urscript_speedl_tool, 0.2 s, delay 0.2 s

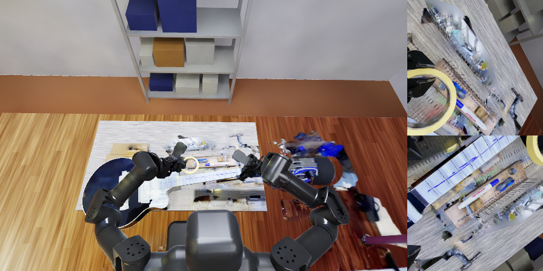R 229 1085 389, -24 91 35, 53 -18 83, 107. L -86 1102 431, 37 79 48, 79 0 -61, 13. Camera 1257, 2 88 47, 100 -2 0

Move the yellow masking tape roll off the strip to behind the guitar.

speedl(in_tool([0.027, 0.030, 0.036, 0.23, -0.16, -0.30]), a=5) # right
rq_move(0) # right
speedl(in_tool([0.021, -0.129, 0.030, -0.11, 0.02, 0.13]), a=5) # left
rq_move(255) # left
